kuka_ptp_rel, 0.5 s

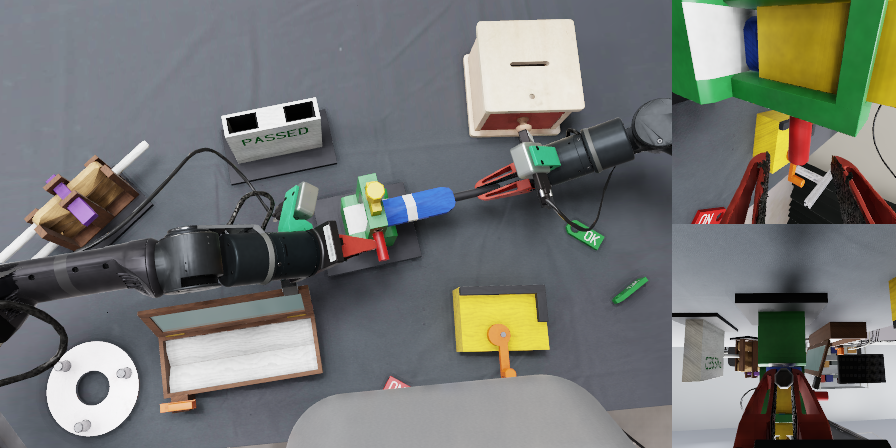R joints 17 129 -87 49 -49 -86, 415 -182 105, -11 87 -48, -99 -11 1, 12. L joints -21 138 -50 26 34 -95, 337 17 168, 6 -82 -58, 5 -57 82, 33. Camera 211 64 921, 22 -3 -98, -12 -99 0

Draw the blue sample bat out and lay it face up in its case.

R: PTP_REL {A1 0.11, A2 -0.68, A3 -0.71, A4 0.81, A5 -1.09, A6 -1.12}
R: GRIP(0.0)
L: GRIP(33.7)
